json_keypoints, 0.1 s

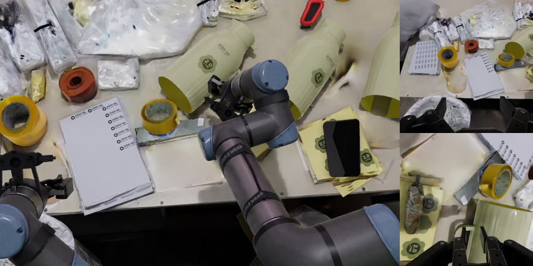R 642 -116 140, 21 34 -92, 56 73 40, 26. L 371 285 439, 50 4 -87, 2 -100 -4, 88. Camera 41 -20 1615, 33 -3 -94, -8 -100 0
{"right": {"points": [615.9, -156.1, 249.8, 628.8, -132.6, 130.5, 654.5, -99.1, 148.8]}, "left": {"points": [310.9, 279.2, 543.1, 371.9, 230.8, 437.1, 369.4, 338.2, 441.2]}}

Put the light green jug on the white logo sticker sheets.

{"right": {"points": [657.8, -203.9, 234.9, 661.1, -192.4, 113.1, 696.7, -162.9, 126.3]}}
